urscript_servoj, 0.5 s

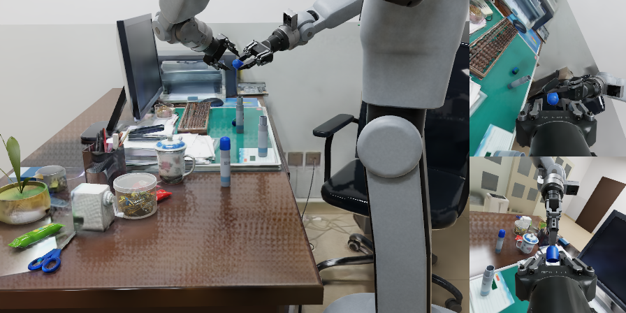R joints 32 15 -95 111 49 15 -18, 476 -132 272, 47 82 -34, 86 -33 39, 27. L joints -38 -64 105 -79 -138 32 40, 481 -112 285, -15 -88 -44, -49 -33 81, 43. Camera -62 1186 488, 36 -87 -34, -92 -38 -1
servoj([0.5619, 0.2538, -1.6629, 1.9381, 0.8592, 0.2644, -0.3062]) # right
rq_move(188) # right
servoj([-0.6657, -1.1129, 1.8302, -1.3869, -2.4023, 0.5649, 0.7016]) # left
rq_move(147) # left

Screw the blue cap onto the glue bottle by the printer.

servoj([0.5622, 0.2539, -1.6626, 1.9381, 0.8590, 0.2631, -0.3069]) # right
rq_move(255) # right
servoj([-0.6659, -1.1725, 1.8737, -1.3784, -2.4520, 0.5190, 0.7159]) # left
rq_move(255) # left
